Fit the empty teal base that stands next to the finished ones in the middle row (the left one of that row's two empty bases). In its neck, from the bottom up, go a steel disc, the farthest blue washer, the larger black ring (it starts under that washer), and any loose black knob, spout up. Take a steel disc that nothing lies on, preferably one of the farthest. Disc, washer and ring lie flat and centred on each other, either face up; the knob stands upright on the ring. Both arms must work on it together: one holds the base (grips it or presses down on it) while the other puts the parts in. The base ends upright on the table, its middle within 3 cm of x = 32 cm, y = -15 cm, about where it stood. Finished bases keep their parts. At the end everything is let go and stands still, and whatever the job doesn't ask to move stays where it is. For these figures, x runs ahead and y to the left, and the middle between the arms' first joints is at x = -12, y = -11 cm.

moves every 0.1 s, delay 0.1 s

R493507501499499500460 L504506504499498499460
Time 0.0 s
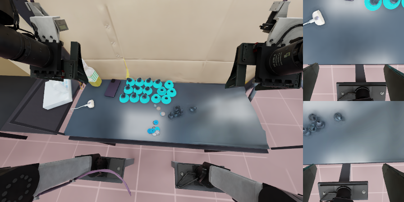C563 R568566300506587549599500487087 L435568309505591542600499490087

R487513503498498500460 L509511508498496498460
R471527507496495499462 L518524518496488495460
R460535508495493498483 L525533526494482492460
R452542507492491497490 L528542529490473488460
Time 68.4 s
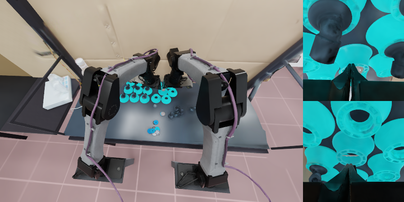C563 R524636345495600508490508401000 L511640342527596510523484596000

R501506498 L493506499499500504500
R501504499 L493506499499500504500
R501504499 L494506499499500504500
R501504500 L494506500500500503500
R501504500 L494505500500500503500
R501503500 L493506499499500504500
R501503500 L493506499499500504500
R501503500 L493506499499500504500
R501503500 L494506500500500503500
R501503500 L494506500500500503500
R501503500 L493506499499500504500
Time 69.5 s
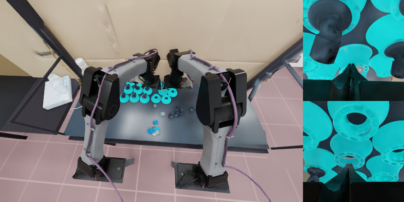C563 R524637344495600508490507401000 L511640342527596510523484596000

L493506499499500504500
L494506499499500504500
L494506499500500503500
L494506500500500503500
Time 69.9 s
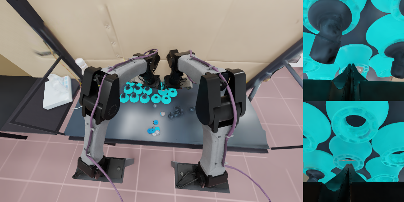C563 R524638344495600508490507401000 L511640342527596510523484596000

R502500501 L493506499499500504500
R503500501 L493506499499500504500
R504500502501501500500 L493506499499500504500
R505500502 L494506499500500503500
R505500501 L494506500500500503500
R506500500500501500500 L493506498499500504500
R507500500 L493506499499500504500
R508500500500502500500 L494506499499500504500
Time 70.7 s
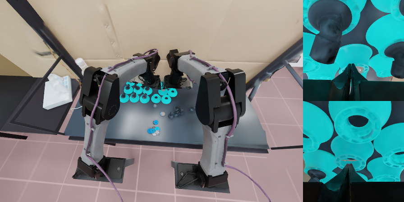C563 R524638345495600508490508401000 L511640342527596510523484596000

R509500501 L494506499499500504500
R508500501 L494505500500500503500
R507500500 L494505500500500503500
R506500500 L493506499499500504500
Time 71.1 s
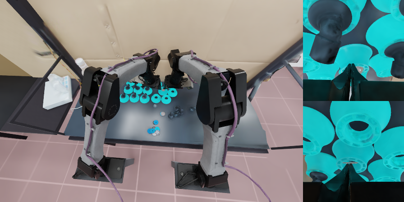C563 R525638345495600508489508401000 L511640342527596510523484596000

R506500500 L493506499499500504500
R506500500 L494506499499500504500
R506500500 L494505500500500503500
R505499500 L494505500500500503500
R505499500 L493506499499500504500
R505499500 L493506499499500504500
R505499500 L494506499499500504500
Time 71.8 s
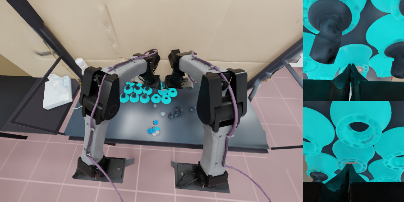C563 R526638345494599508489507401000 L511640342527596510523484596000

R505499500 L494506500500500503500
R505499500 L494505500500500503500
R505499500 L493506499499500504500
R505499500 L493506499499500504500
R504499500 L494506499499500504500
R505499500500501498500 L493506500500499503500
R506499500 L492505502500499503500
R507499501 L490506501499499504500
R507499501500502498500 L489506501499498504500
R508499502500502498500 L489506502499498504500
R509499502500503498500 L488506502499498504500
R509499503501502498500 L489506502499499504500
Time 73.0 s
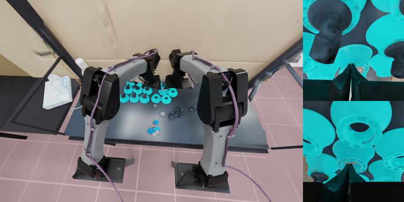C563 R526638345494599508488507401000 L511640343527596510523484596000

R508499503501502498500 L489506502500499504500
R507500501 L490505502500499504500
R506500501 L489505501499499504500
R505500500 L489505501499499504500
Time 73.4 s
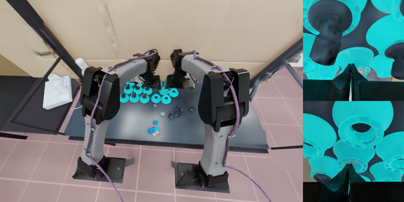C563 R529638346495599508487508401000 L510641342525596509523485596000

L492499502
R496500498 L495491504
R494500498 L496490505
R494500498 L497490505
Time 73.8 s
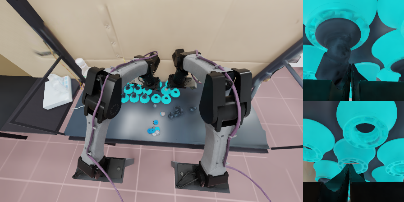C563 R531638346496600509486508401000 L508644342522597507523487597000

R494500498 L498490504
R494500498 L501490504503500498500
R496500499 L502490503503500498500
R497500499 L502491502
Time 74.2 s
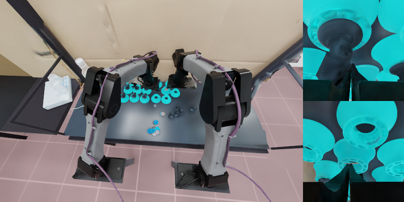C563 R531638346496600509486508401000 L507644342522597507522488597000

R497499500 L502491502
R497500499 L502492501
R497499500 L503493500
R497499500 L503496500
R497499500 L502499499
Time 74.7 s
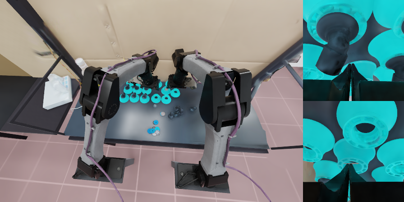C563 R531638346497600509486508401000 L507641343523597510522485596000

R498499500 L502501499
R498499500 L502501499
R498499500 L502500499
R498499500 L502500499
R498499500 L502500499
R498499500 L502500499
R498499500
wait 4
R496500500500498501500 L499488500
R494500499500495501500 L498476500
R494501499500495500500 L494462502
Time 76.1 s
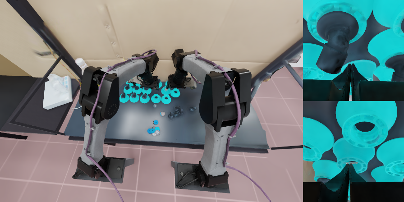C563 R530638346496600509487508401000 L506641341521597506522489597000

R494501500500496500500 L491450507504501498500
R495502501 L487444510506501497500
R497503501 L474457509505501497500
R498504502 L465472507504501498500
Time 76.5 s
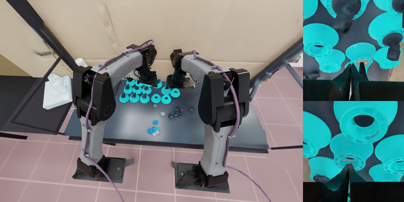C563 R528638345496600509489508401000 L502627342523597509522485596000

R499504501 L461484502
R499504501 L459497497
R499504500 L463503495499503500500
R498504500 L468505496500503499500
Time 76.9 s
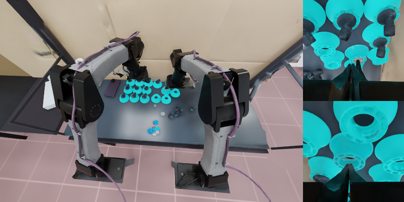C563 R528638345496600509489508401000 L489624343523597511521484596000

R498504500 L480503497500503499500
R496504501 L485501497
R494504501 L487502498
R495504502 L488501498
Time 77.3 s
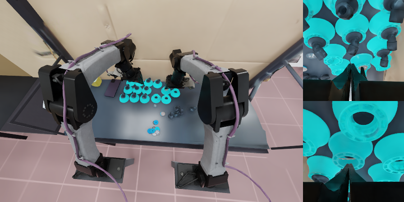C563 R527638345496600508490508401000 L483625342524597510523484596000

R493502503 L491500499
R491502503 L496499499
R489502503
R488502503
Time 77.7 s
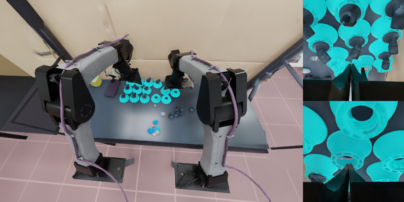C563 R525638345496600508492508401000 L481625342524597510524484596000

R491502504
R492502503
R493502503
R493502503
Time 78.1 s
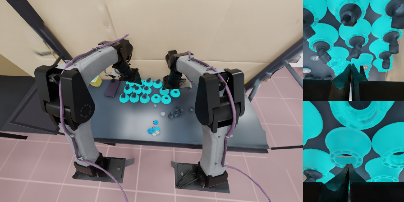C563 R523638344496600508492508401000 L481625342524596510524484596000

R493502502
R495502502
R497502503
R499502503
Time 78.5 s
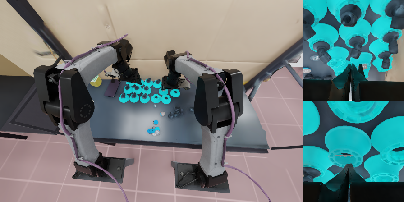C563 R521638344496600508492508401000 L481625342525596510524484596000

R499502503
R500502503
R500502503
R500502503
R500502503
R500502503
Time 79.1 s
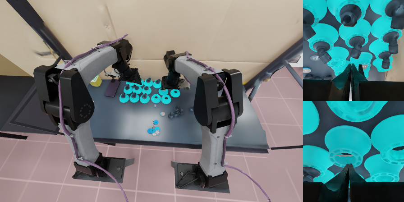C563 R521638344496600508491508401000 L481625342525596510524484596000

R500502502
R501502501
R501502500
R501502500
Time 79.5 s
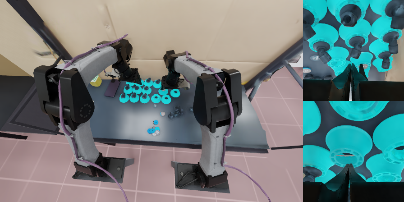C563 R521638345495600508491508401000 L481625342525596510524484596000

R501502500
R501502500
R501502500
R501502500
R500502500
R498502500
R496502500
R495502500
R494502499
R494502498
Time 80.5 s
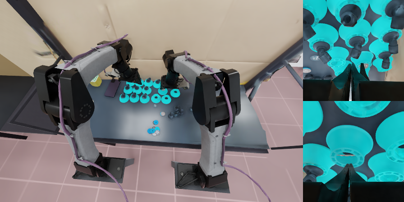C563 R520638345496600509490509401000 L481625342525596510524484596000

R496502497
R497502497
R498502497
R498502497
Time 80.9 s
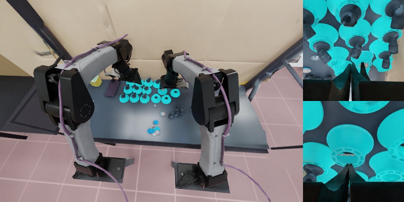C563 R519638346496599509490509401000 L481625342525596510524484596000

R498502497
R498502497
R498502497
R498502498
R497499500500499501500
R495495504501499502500
R496489503
R497482502
R499477501
R499472503503500502500
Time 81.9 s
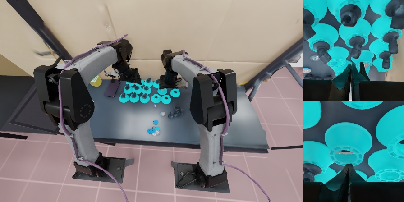C563 R518638345497600506491506401000 L481625342525596510524484596000

R499472504503500502500
R499472504504500502500
R499475505504500502500
R500478504504500502500
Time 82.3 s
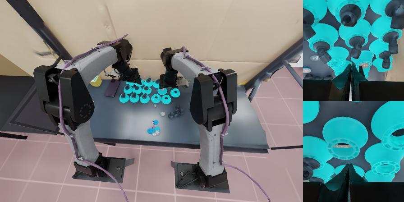C563 R518635344498600504491504400000 L481625342525596510524484596000

R500478506505500502500
R500480506505500502500
R500480506505500502500
R500480506505500502500
R500480506505500502500
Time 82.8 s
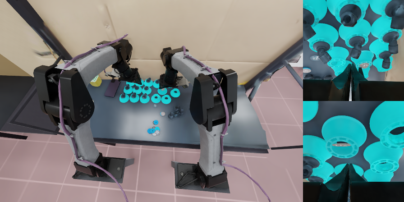C563 R518635344497600505491505401000 L481625342525596510524484596000

R501482505504500502500
R501483503504500502500
R501486503503500502500
R500492501
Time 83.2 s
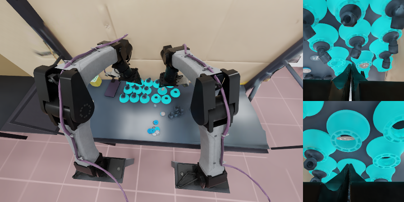C563 R518631345497600508491508401000 L481625342525596510524484596000

hold
R499502499
R500502499
R500503499
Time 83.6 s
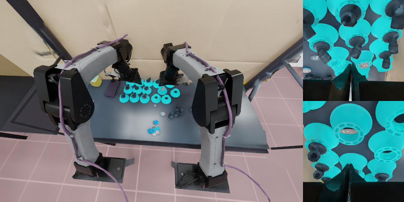C563 R518630345495599509491508401000 L481625342525596510524484596000

R500503500
R501502500
R501503500
R501503500
R500502500
R501502500
R501502500
R501502500
R501502500
R500502500
R500502500
R500502500
R508499499
R516497497
R529496495
R539496491
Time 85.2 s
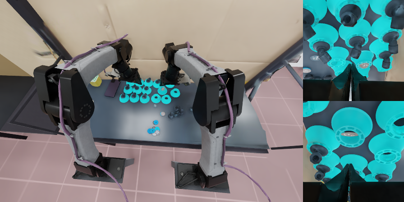C563 R522630346495600508490508401000 L481625342525596510524484596000

R534495488
R533494489
R532495489
R529497489
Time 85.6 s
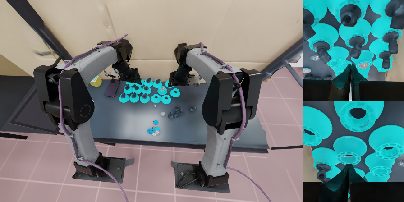C563 R534630343496600507489506401000 L481625342525596510524484596000

R524505490
R516510491
R510513490
R507509491
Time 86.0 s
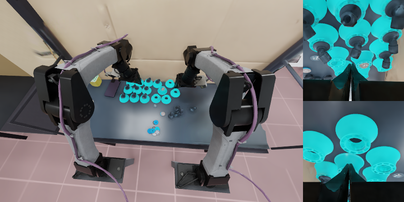C563 R542634342496600507490507401000 L481625342525596510524484596000

R504507493
R501507494
R500507494
R500508494
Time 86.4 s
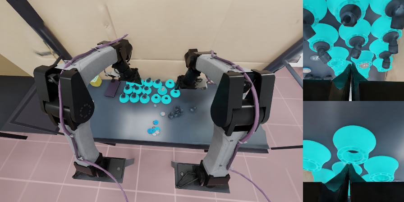C563 R542636342496600508491507401000 L481625342525596510524484596000

R500509494
R500508493
R500509492
R500510493
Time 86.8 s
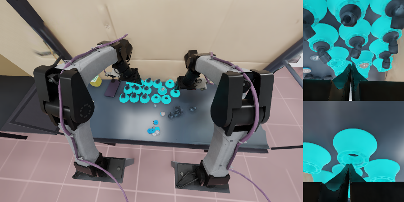C563 R542637342496600509491508401000 L481625342525596510524484596000

R500509493
R500508492
R500508492
R500507492
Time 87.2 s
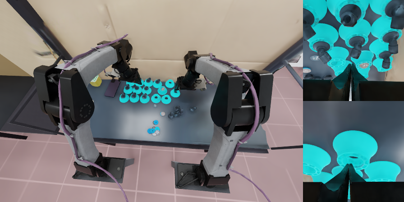C563 R542638342496600509491509401000 L481625342525596510524484596000

R500506493
R500506493
R500504494
R500501497
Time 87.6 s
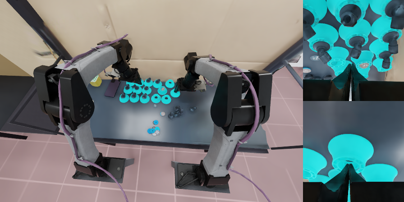C563 R542640340495600507491507401000 L481625342525596510524484596000

hold
R500497501
R500497501
R500497501
R500497501
R500497501
R500497501
R500498501
hold
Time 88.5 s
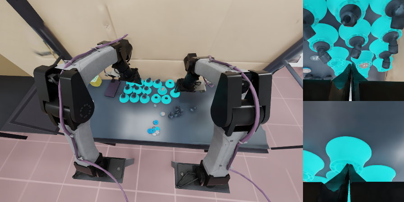C563 R542640340495600507491507401000 L481625342525596510524484596000

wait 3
R498500501
R495500501
R492500502
R490500503
R492500503
R489500504
R487500505
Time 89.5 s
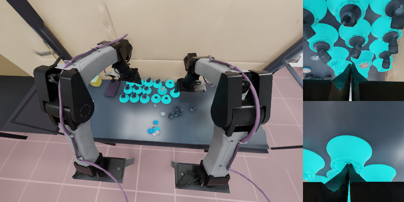C563 R542640340495600507491507401000 L481625342525596510524484596000

R488500505
R488500506
R489500507
R490500507
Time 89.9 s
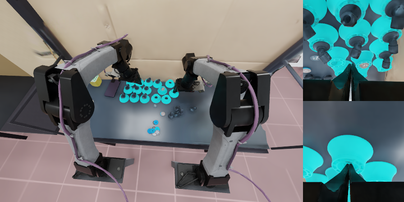C563 R540640340495600508491507401000 L481625342525596510524484596000

R492500506
R493501505
R494502505
R495504503
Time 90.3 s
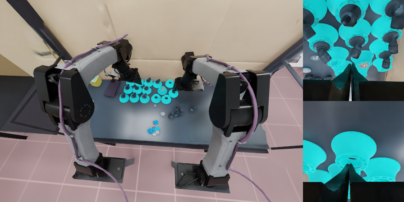C563 R538638342495599510491510401000 L481625342525596510524484596000

R498507500
R500508499
R501507498
R501504499
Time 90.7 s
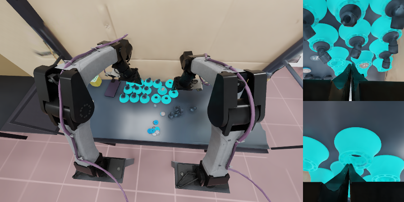C563 R538638342495599509491509401000 L481625342525596510524484596000

R501504499
R501504499
R501504498
R501504498
R501504498
R501504498
R501504498
R501504498
R501504498
R500504498
R501501500500500499500
R501498503501500500500
R501490503
R501483502
R502476503
R501469505503500500500
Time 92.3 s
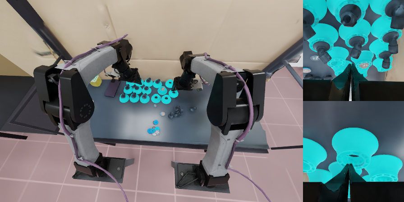C563 R538638341496600505491505401000 L481625342525596510524484596000

R500467507504500500500
R500468507505500501500
R500473506505500501500
R499476506505500501500
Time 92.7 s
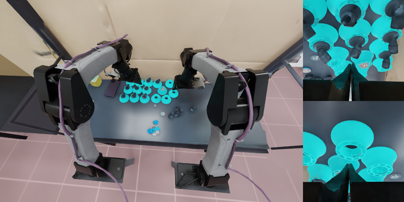C563 R539634340497600503491503400000 L481625342525596510524484596000

R499477507506500501500
R499478508507500501500
R499479507506500502500
R499479506506500502500
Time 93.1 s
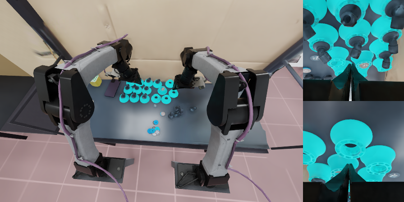C563 R539633340497600503491503400000 L481625342525596510524484596000

R499479507506500502500
R499480506506500502500
R499480506506500502500
R499484504504500501500
R499490502
R499497501
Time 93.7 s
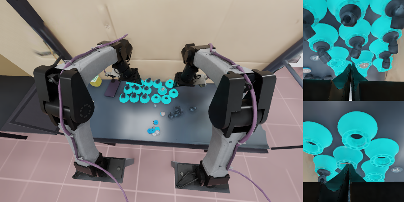C563 R539628342497600509491508401000 L481625342525596510524484596000

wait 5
R500502499
R500502499
R500502499
R500502499
R500502499
R500502499
R500502499
R500502499
R500502499
R500502499
R498498496501496498528
R497493493503492496528
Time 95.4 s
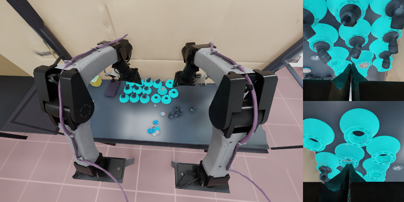C563 R538628342496600509491508401008 L481625342525596510524484596000

R493488487507481490519
R491483483511472484500
R491482483515464478500
R494486483516461475500
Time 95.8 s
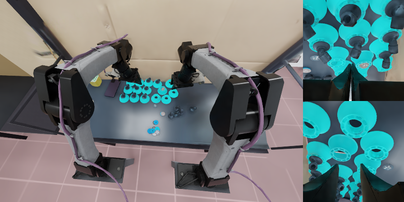C563 R532622340502598519514519403028 L481625342525596510524484596000

R495492486515459472500
R495495490514459471500
R495500498514458470500
R497503504514459470500
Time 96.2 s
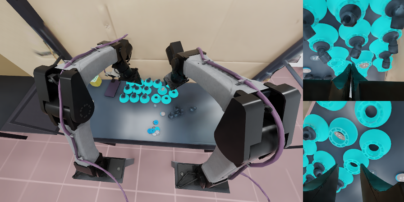C563 R524618339511590542557528423028 L481625342525596510524484596000

R499506508514459469500
R500508509514459468500
R500509509513460468500
R499509509512461469500
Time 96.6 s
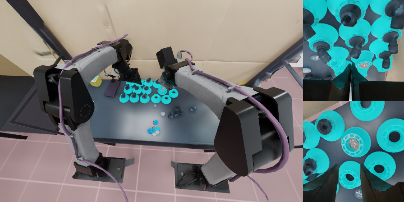C563 R517619344510577563589522459028 L481625342525596510524484596000

R501514508509469474500
R502520506506476478500
R505524502502486484500
R505529498498492489500
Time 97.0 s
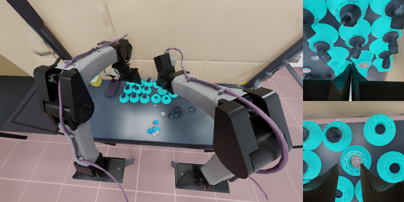C563 R514620348505566575599507487028 L481625342525596510524484596000

R505529496496496492500
R505526494496498494500
R504520495496499495500
R504518495497499496500
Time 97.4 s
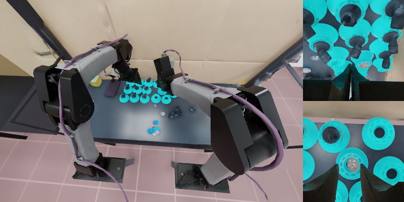C563 R515623348505567574599504490028 L481625342525596510524484596000

R503517496497500496500
R503517495497500496500
R503515496497500497500
R502510497
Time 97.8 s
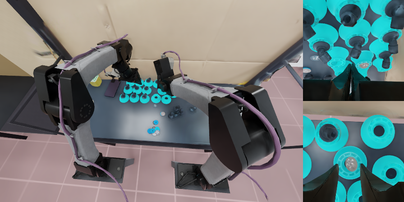C563 R515626347506568573599501490028 L481625342525596510524484596000

R501504499
hold
hold
hold
